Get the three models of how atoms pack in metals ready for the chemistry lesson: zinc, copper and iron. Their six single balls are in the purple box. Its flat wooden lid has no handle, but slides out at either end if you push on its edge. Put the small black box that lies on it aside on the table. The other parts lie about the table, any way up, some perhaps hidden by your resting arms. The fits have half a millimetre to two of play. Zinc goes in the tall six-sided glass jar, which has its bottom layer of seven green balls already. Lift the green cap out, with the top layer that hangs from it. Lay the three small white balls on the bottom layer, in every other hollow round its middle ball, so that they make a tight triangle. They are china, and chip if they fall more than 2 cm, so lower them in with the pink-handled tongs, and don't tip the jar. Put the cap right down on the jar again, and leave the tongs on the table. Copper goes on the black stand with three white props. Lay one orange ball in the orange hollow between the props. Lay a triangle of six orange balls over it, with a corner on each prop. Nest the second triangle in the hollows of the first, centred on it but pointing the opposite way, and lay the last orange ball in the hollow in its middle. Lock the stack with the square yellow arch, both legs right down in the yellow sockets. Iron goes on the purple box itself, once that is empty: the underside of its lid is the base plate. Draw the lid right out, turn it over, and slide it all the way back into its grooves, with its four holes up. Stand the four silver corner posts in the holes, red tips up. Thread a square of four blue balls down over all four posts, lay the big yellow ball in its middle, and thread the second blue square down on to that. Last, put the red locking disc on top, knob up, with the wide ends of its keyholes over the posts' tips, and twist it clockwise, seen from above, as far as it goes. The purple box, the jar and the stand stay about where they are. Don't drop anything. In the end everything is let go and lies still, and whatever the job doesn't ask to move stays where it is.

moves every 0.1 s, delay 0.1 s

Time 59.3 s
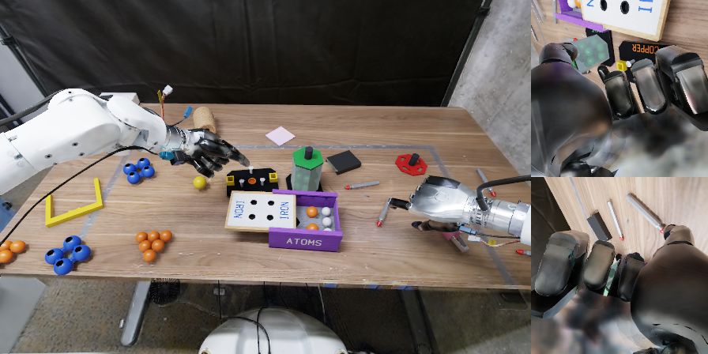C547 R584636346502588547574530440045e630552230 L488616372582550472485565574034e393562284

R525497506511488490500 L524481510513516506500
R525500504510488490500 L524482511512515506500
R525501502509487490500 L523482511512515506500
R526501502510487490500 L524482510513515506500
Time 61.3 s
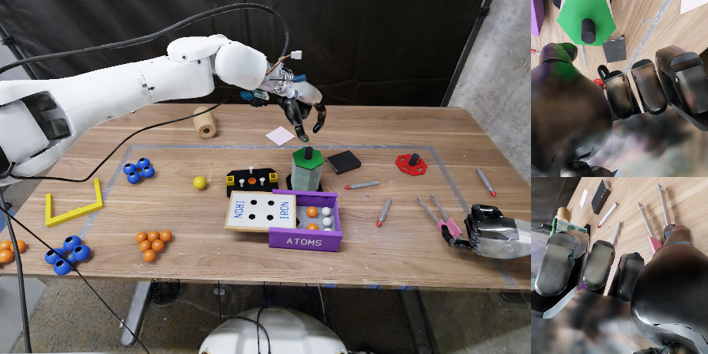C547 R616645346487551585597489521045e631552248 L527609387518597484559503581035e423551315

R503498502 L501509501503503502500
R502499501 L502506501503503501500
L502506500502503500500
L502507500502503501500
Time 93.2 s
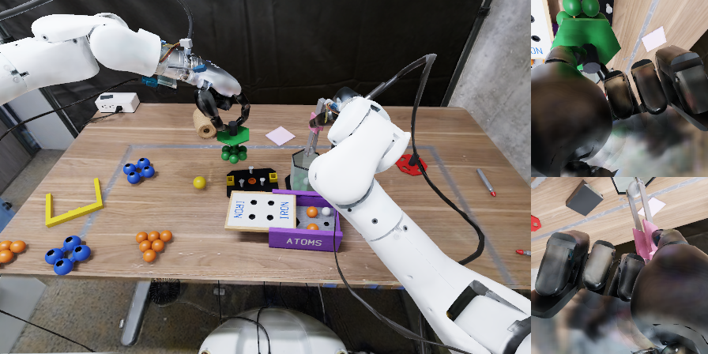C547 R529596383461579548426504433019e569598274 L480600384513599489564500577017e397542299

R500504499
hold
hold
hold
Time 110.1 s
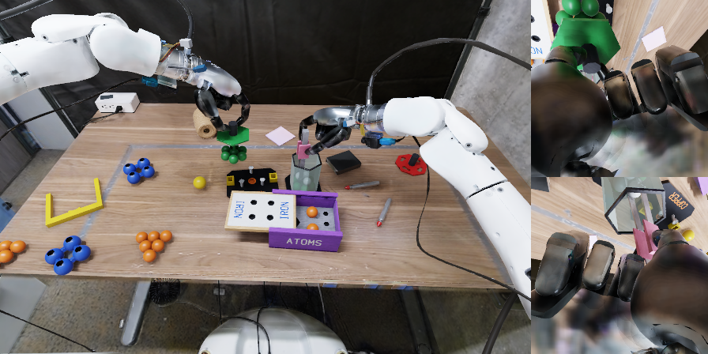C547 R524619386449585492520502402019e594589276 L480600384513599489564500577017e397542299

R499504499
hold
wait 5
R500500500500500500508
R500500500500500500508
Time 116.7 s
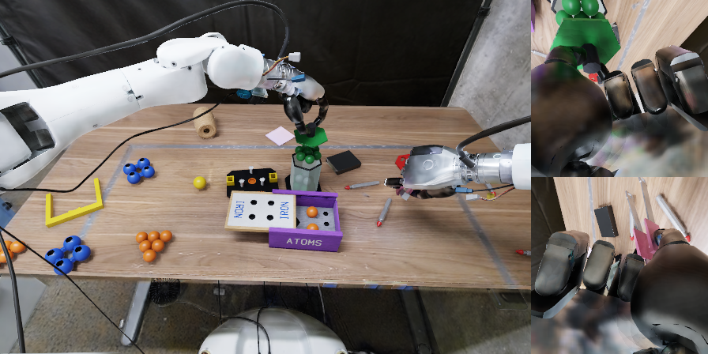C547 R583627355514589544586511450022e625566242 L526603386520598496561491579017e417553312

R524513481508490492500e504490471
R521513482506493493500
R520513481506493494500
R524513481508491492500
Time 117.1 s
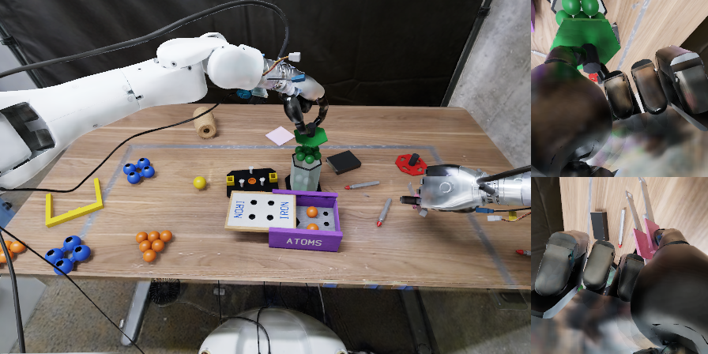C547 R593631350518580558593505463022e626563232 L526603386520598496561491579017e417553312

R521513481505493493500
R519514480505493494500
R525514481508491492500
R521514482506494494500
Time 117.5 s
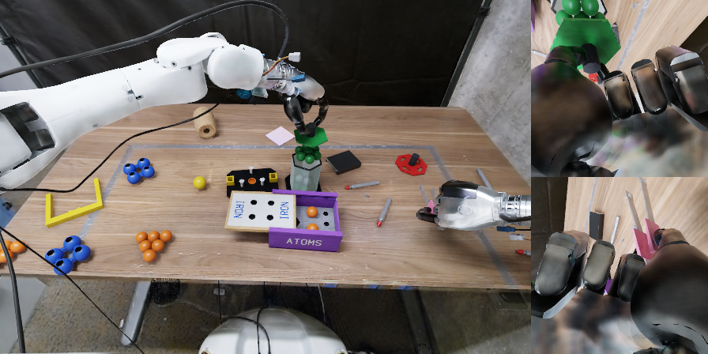C547 R601634345519571567597499474022e626561225 L526603386520598496561491579017e417553312

R519519483505494494500
R518520485507492493500
R518523484506493493500
R508516488502497497500
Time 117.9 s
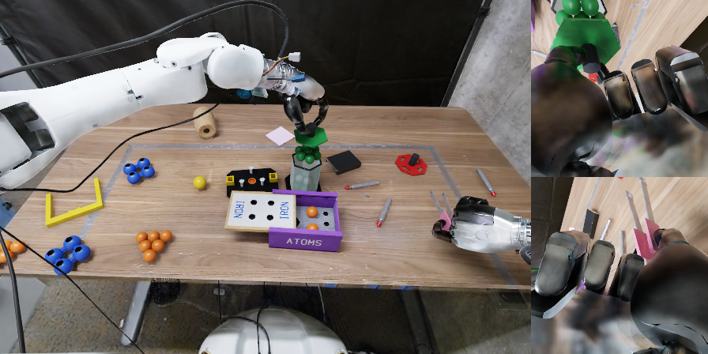C547 R609640340519562576598491483022e625560220 L526603386520598496561491579017e417553312

R502515493e502495501
R500515497e503496505
R501518496499499499500
R500516496
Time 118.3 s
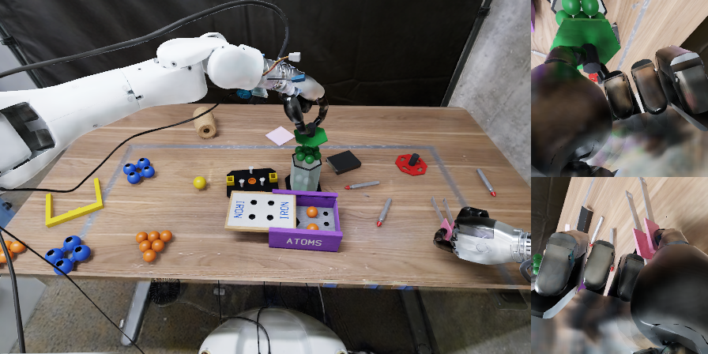C547 R609645339519562576598491484022e625560219 L526603386520598496561491579017e417553312

R500511499
R500510499
R500509499501499499500
R500509499
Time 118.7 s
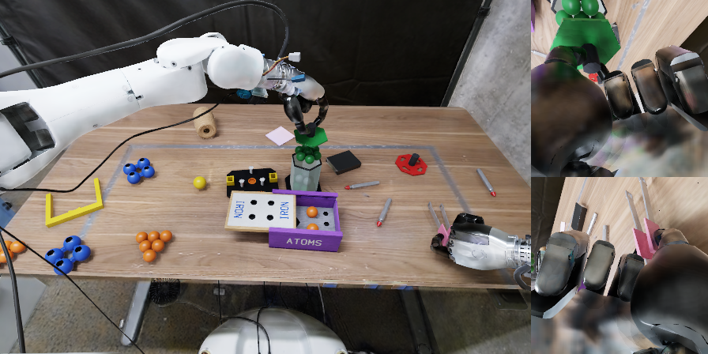C547 R609649339518561577598490485022e625560220 L526603386520598496561491579017e417553312

R500509499e502497504
R500506499e503496504
R500504497
R500504496
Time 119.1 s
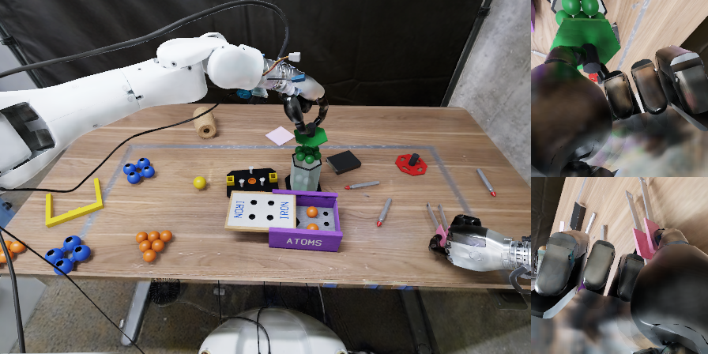C547 R609650339518561577598490485022e626560221 L526603386520598496561491579017e417553312

R500503497
R501502498
R501502498
R500502499
hold
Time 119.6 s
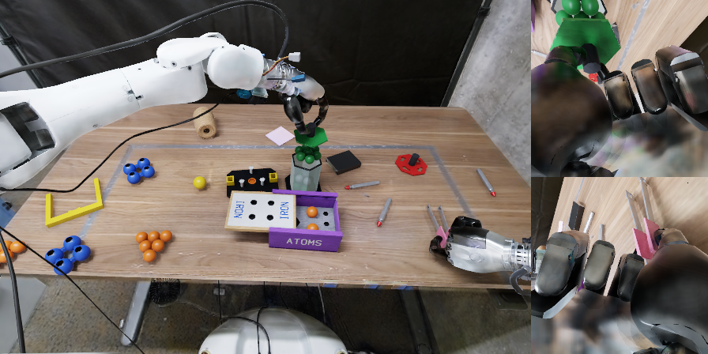C547 R609651339518561577598490485022e626560221 L526603386520598496561491579017e417553312

hold
hold
hold
R500499500500500500525
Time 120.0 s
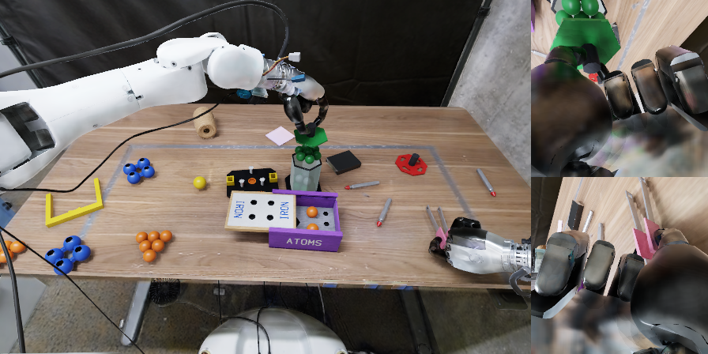C547 R609651339518561577598490485022e626560221 L526603386520598496561491579017e417553312

R500499500500500500525
R500499500500500500513
hold
hold
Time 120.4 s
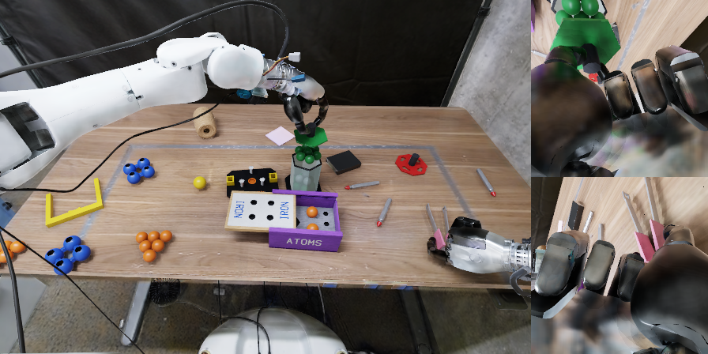C547 R609651339518561577598490485044e626560221 L526603386520598496561491579017e417553312

hold
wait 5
L499504500
L498507499
L499511499
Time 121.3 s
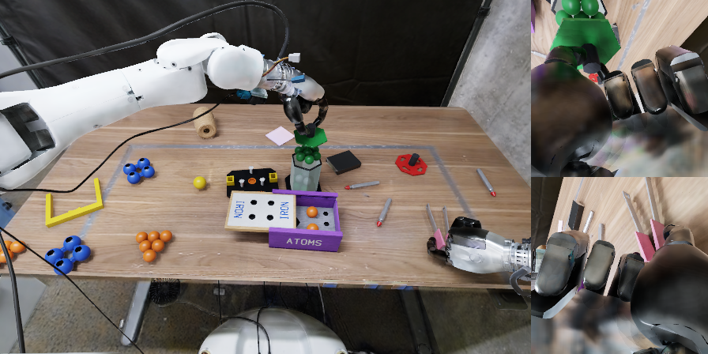C547 R609651339518561577598490485044e626560221 L526604386519598496561491579017e417553312

L499513499
L498516499
L499517499
L500520499
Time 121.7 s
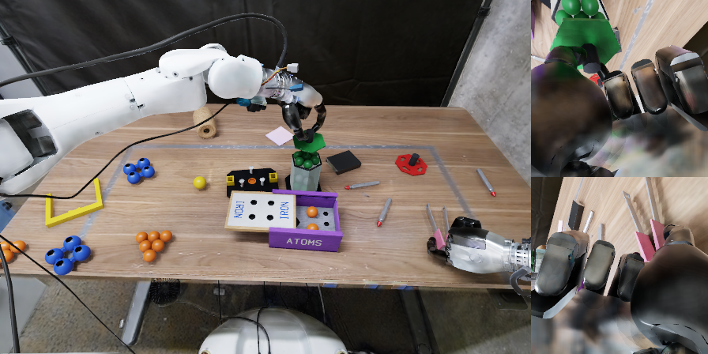C547 R609651339518561577598490485044e626560221 L526608386520598496561491579017e418555311

L500523498
L500522498
L500518498
L500515499
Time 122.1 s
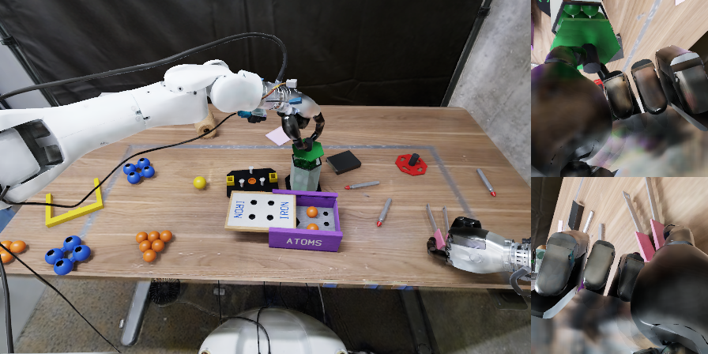C547 R609651339518561577598490485044e626560221 L526616386520598496560491579017e419557310

L500509499
L500508499
L500508499
L500510499
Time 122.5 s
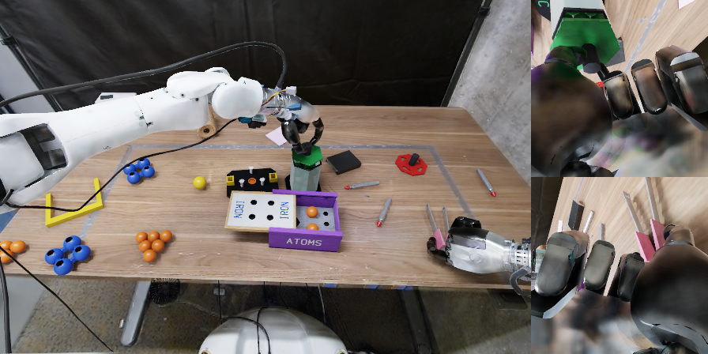C547 R609651339518561577598490485044e626560221 L526619386520598496560491579017e419559310

L501510499
L501510500
L501506500
L500503499
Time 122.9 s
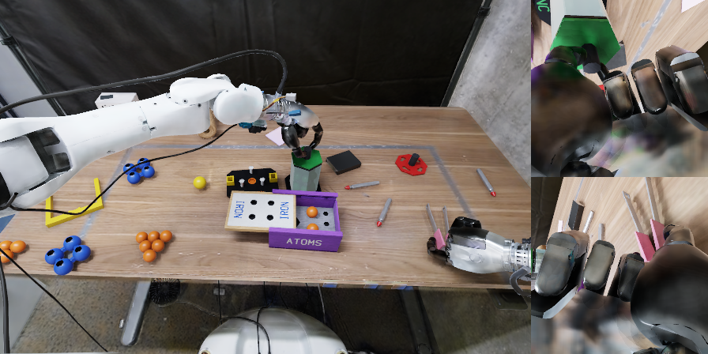C547 R609651339518561577598490485044e626560221 L526622386519598496560492579017e420559310

L500501499
L500500500
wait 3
L500500500501500500526
L500500500501500500526
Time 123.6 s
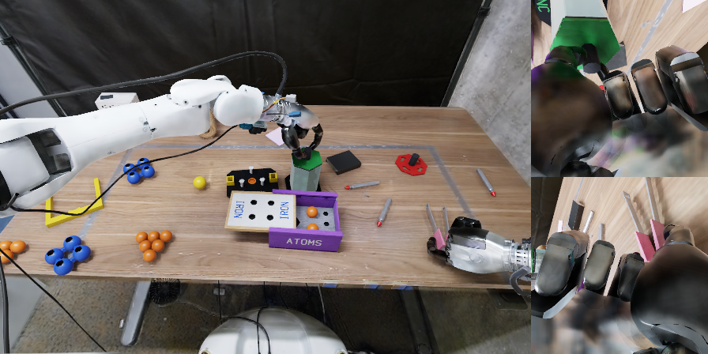C547 R609651339518561577598490485045e626560221 L526622386519598496561491579018e420560310

L500500500500500500518
hold
hold
hold
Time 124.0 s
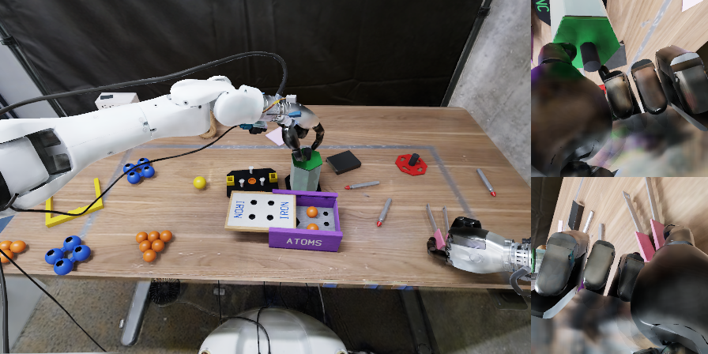C547 R609651339518561577598490485045e626559221 L526622386520598496561491579037e420559310

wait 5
R500491500 L500491500
R500481500 L500482500
R497470501498502501500 L494469498501502500500
R493465501496503503500 L486463496502504501500
R485473503495504505490 L474477492502506502539
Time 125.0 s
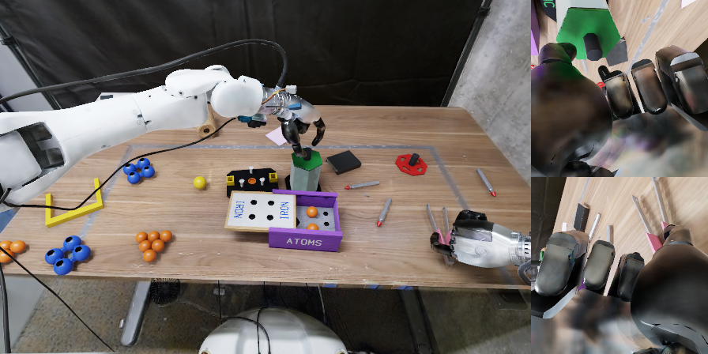C547 R607641338518565574598492482045e627557220 L524614383518598495563492577037e417557309

R481484503493506506490 L467493490501507502539
R477491502492506506495 L463504487500507503520
R486493504496503503500 L476502493501504502500
R486494505497503503500e503497509 L477502493501504502500
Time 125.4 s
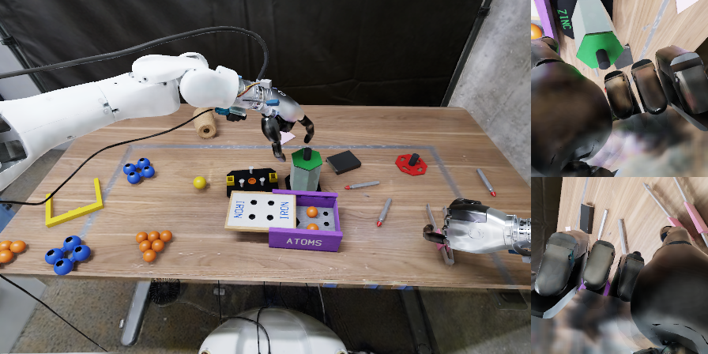C547 R600637339518573566597498476037e628555222 L512613379514599494570494572074e409553306

R482495503494505506500e503497511 L473504487501506502500
R476495502492505506500 L465506486501507503500
R486497502495503503500 L477504493501504502500
R485496504496503503500 L478504493501504502500
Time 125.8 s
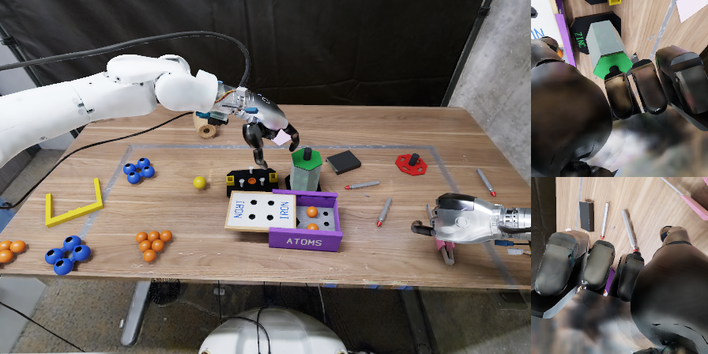C547 R593635339517579558595503469037e629555225 L503615374511599494576496565074e404551303

R481497503494505506500 L472506489501507502500
R476496504493505507500 L464508487500507503500
R486497503496503503500 L476505494500503503500
R486498503496503503500 L478504494501504502500
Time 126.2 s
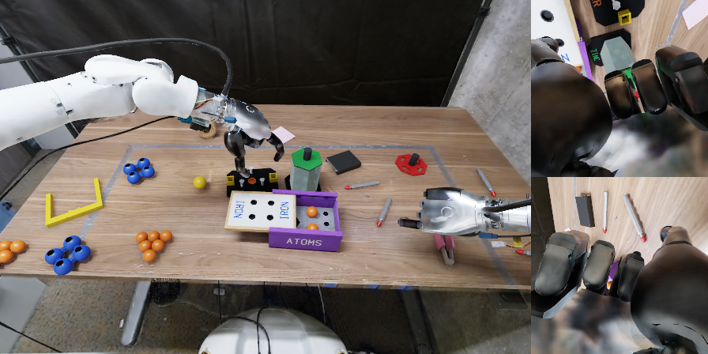C547 R586634340514585550592507462037e629556229 L493618370507599493581498559074e400549300

R480498503493505506500 L473506489501507502500
R477497504492506506500 L464509487500507503500
R488499504496504503500 L476505493500503502500
R487499503496503503500 L478505493501504502500
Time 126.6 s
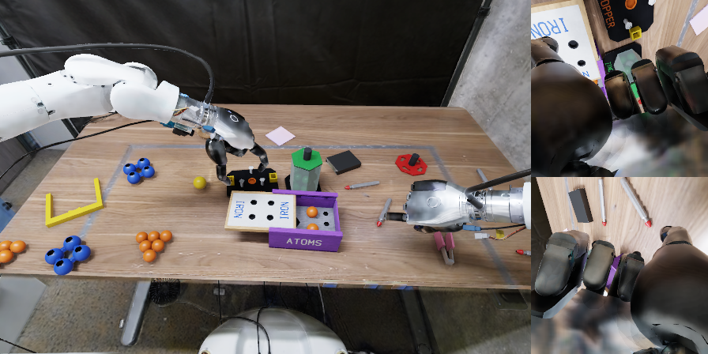C547 R578633341510590542588511455037e629557234 L482620365504600493586501552074e397547298

R481499502494505506500 L473507488501507503500
R478498504493506506500 L466509486500507503500
R488500504496504503500 L478504493500503502500
R487499504496503503500e496510509 L478505493500504502500
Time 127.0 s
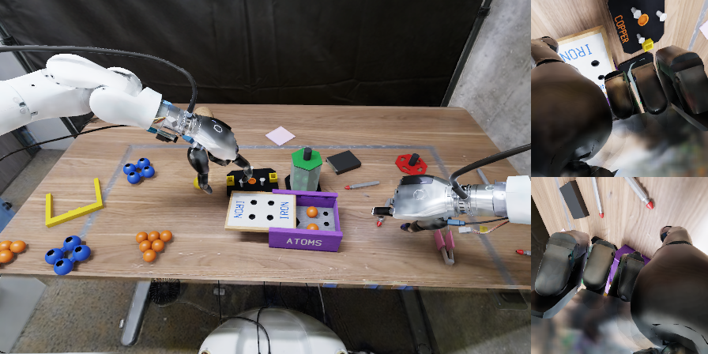C547 R571633341506594533584513448037e629558238 L473623361500600493590503544075e395546296

R481499503493505506500e495513510 L473507489501507502500e496502494
R476498504492506507500 L466509487501507503500e494501492
R487499505496504504500 L480505492500503501500
R486500504496504504500 L480507490500504502500
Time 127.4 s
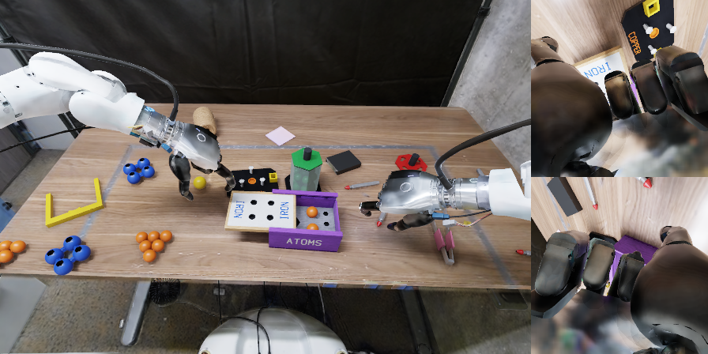C547 R563632342500597524580515441037e628561241 L463626356496600494593506537075e394546294

R481499503494506505500 L474508488500506502500
R477499503492506506500 L466511485500507503500
R485499503496503504500 L479506491500504502500
R485500504496504504500e495511506 L481506490500504502500
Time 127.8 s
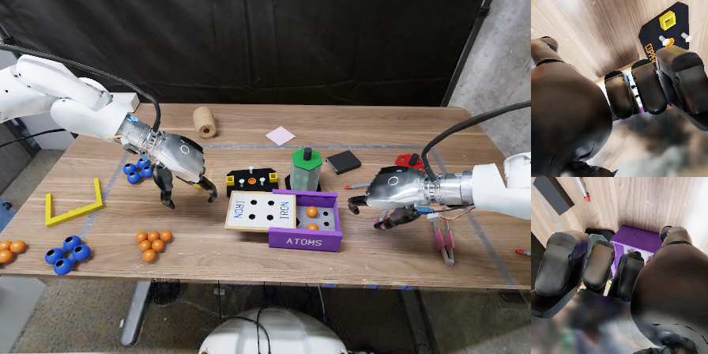C547 R556632342494599515573515434037e626564245 L452630352491600496596510528075e392545292

R480500503493506506500 L475508488500506502500e495492496
R475499503492506508500 L468511484500507503500e494490495
R485499504496504504500 L479504491500504502500
R485501504496500504500 L481504492500505501500
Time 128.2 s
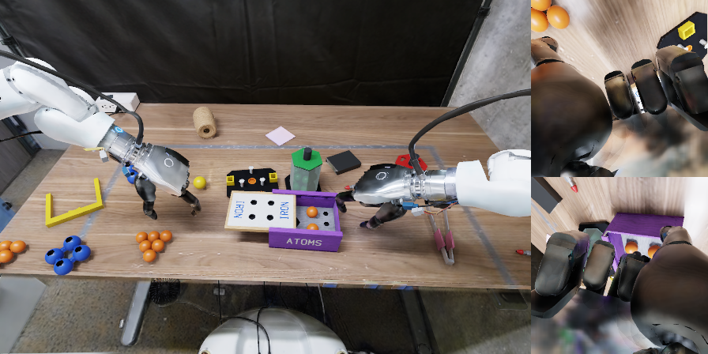C547 R549632343488599508568514428037e624568248 L443633347488599496597513521075e391544291

R478500503494497506500 L475508489500507502500
R474500504493497507500 L469512485500507503500
R484499505496498504500 L482507489500504502500
R484500505496496504500 L487512490500504501500e497493498
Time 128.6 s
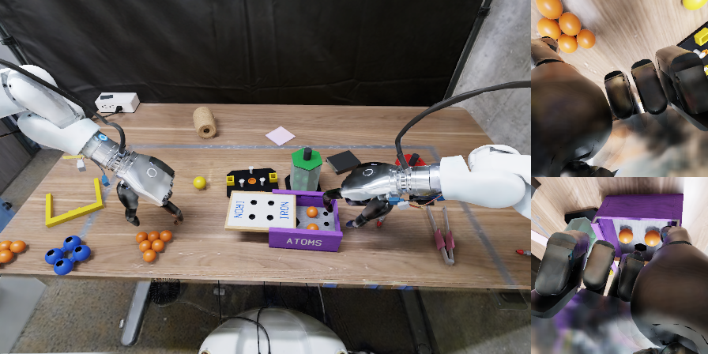C547 R541632343480598499569514429037e622571254 L433637343485599497598516513075e389543289

R482501504495494505500 L487516492500505501500e499494500
R481501505495494506500 L483516492500504502500
R485501505496495505500 L488511497501503501500
R492501504498498502500 L493506498
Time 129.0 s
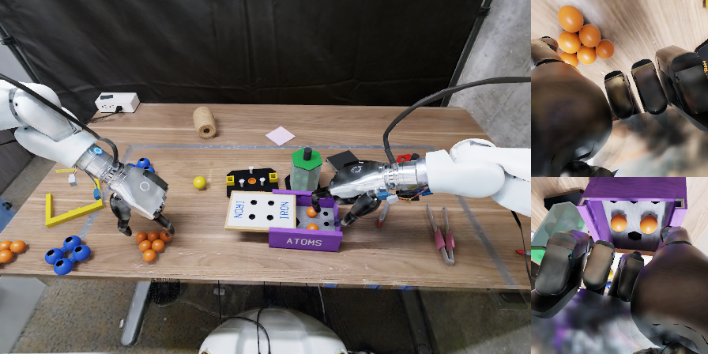C547 R534632344473596490574514434037e618574261 L428643340483599499598517507075e389542289

R494504504499498501500 L497502499
R493506502498498502500
R492507502498498503500
R494506502498498502500 Le500492503
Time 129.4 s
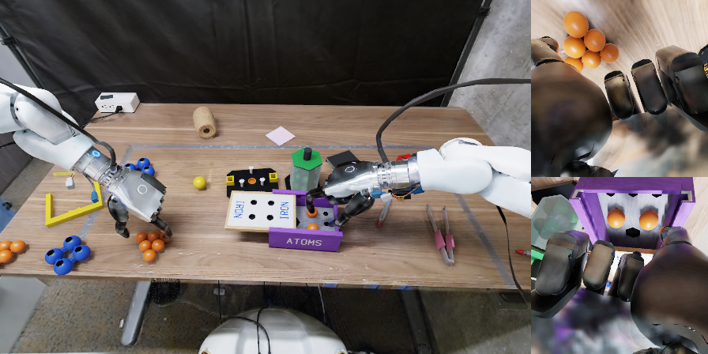C547 R531634344471595488575515436037e615576265 L428643340483599499598517507075e389542289

R495506502498498502500 Le500491503
R495506502498498502500 L498497502
R494506502 L500498503
R495504502499499501500
